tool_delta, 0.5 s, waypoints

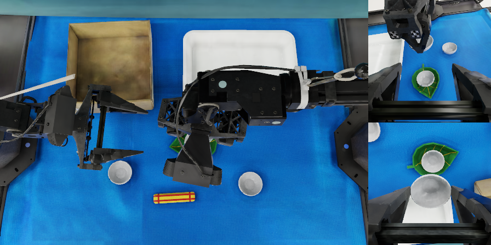R 34 621 165, 0 100 0, -98 0 19, 55. L -83 586 155, 97 26 -4, -8 12 -99, 69. Camera 798, 0 96 28, 100 0 0

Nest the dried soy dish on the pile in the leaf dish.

R496488523499500543459 L462528461485461518501
